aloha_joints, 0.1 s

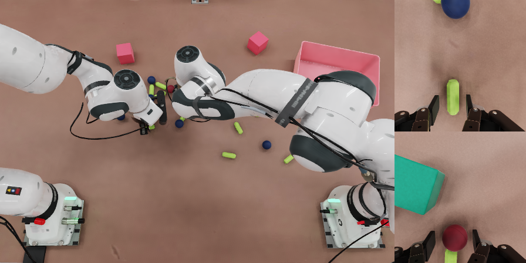R joints 70 47 -18 -91 19 135 72, 394 44 18, 0 -1 -100, -45 -89 1, 57. L joints -7 18 -35 -148 31 158 13, 305 219 24, 0 1 -100, -99 -14 -1, 42. Camera -107 9 1032, 36 1 -93, 1 -100 0
[-0.117, 0.309, -0.604, -2.576, 0.539, 2.761, 0.229, 0.47, 1.228, 0.824, -0.313, -1.585, 0.335, 2.360, 1.253, 0.65]

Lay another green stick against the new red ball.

[-0.130, 0.332, -0.588, -2.567, 0.568, 2.777, 0.207, 0.47, 1.223, 0.831, -0.312, -1.573, 0.338, 2.355, 1.253, 0.65]
